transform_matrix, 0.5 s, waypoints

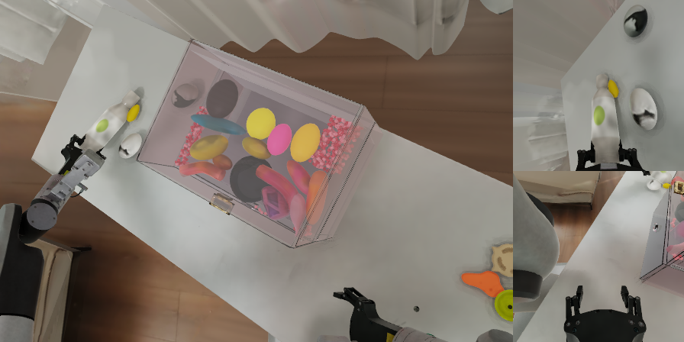R 129 -69 122, 4 78 -63, 100 -5 1, 68. L 441 562 61, 74 12 -66, -53 -49 -69, 36. Camera 300 -198 847, 10 38 -92, 5 -93 -37
right matrix: 0.025 0.999 0.043 0.129 0.630 -0.049 0.775 -0.069 0.776 0.008 -0.630 0.122; gripper: 0.068
left matrix: 0.407 -0.532 0.742 0.441 -0.861 -0.495 0.118 0.562 0.305 -0.687 -0.659 0.061; gripper: 0.036

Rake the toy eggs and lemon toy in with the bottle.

right matrix: 0.024 0.999 0.042 0.129 0.630 -0.048 0.775 -0.069 0.776 0.008 -0.630 0.122; gripper: 0.069
left matrix: 0.396 -0.539 0.743 0.440 -0.866 -0.487 0.108 0.561 0.304 -0.687 -0.660 0.088; gripper: 0.000
